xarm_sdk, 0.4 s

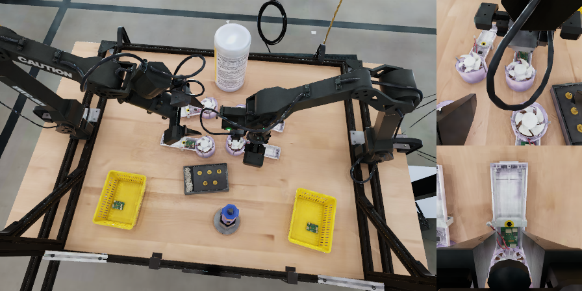R -9 -104 44, 0 -2 -100, -99 14 0, 31. L -1 69 177, 5 -76 -65, -100 -6 -1, 79. Camera -317 -8 790, 37 2 -93, 9 -100 1
right.set_servo_cartesian([-9.5, -103.7, 44.2, -179.8, -1.2, -98.2])
right.set_gripper_position(328)
left.set_servo_cartesian([-1.2, 68.5, 176.9, -179.4, -49.2, -87.3])
left.set_gripper_position(839)

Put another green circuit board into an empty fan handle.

right.set_servo_cartesian([-13.9, -106.8, 55.4, -179.8, -1.2, -98.2])
right.set_gripper_position(301)
left.set_servo_cartesian([-1.3, 68.5, 176.9, -179.4, -49.2, -87.3])
left.set_gripper_position(850)
